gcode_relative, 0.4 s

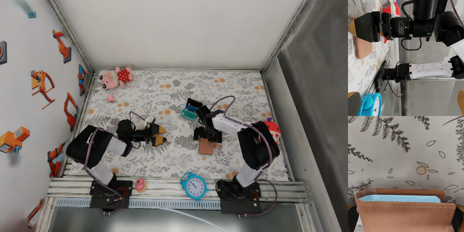R 252 -170 12, -1 0 -100, -12 -99 0, 91. L 219 52 141, 0 -100 -1, 2 -1 100, 92. Camera -118 -12 946, 48 2 -87, 2 -100 -1

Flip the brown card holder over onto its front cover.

T1 G91 G1 X0.6 Y0.2 Z0.0 A0.0 B0.0 C0.0 S77.7
T2 G91 G1 X0.0 Y0.0 Z0.0 A0.0 B0.0 C0.0 S92.9
